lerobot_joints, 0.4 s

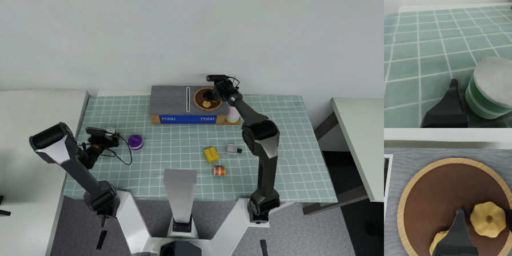R joints 22 119 -99 -11 46 23, 504 -137 124, 48 4 -87, 7 -100 0, 53. L joints 40 112 -19 48 -59 -5, 328 380 27, 85 -13 -50, -14 -99 1, 70. Camera -162 -24 914, 52 0 -85, 3 -100 2
{"right_j1.pos": 22.2, "right_j2.pos": 119.1, "right_j3.pos": -99.0, "right_j4.pos": -11.4, "right_j5.pos": 45.6, "right_j6.pos": 22.6, "right_grip.pos": 53, "left_j1.pos": 40.3, "left_j2.pos": 111.5, "left_j3.pos": -19.1, "left_j4.pos": 48.2, "left_j5.pos": -59.2, "left_j6.pos": -4.8, "left_grip.pos": 70}

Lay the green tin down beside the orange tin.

{"right_j1.pos": 21.9, "right_j2.pos": 119.2, "right_j3.pos": -98.6, "right_j4.pos": -11.3, "right_j5.pos": 44.3, "right_j6.pos": 22.2, "right_grip.pos": 0, "left_j1.pos": 39.9, "left_j2.pos": 111.5, "left_j3.pos": -19.2, "left_j4.pos": 48.0, "left_j5.pos": -59.3, "left_j6.pos": -5.0, "left_grip.pos": 14}
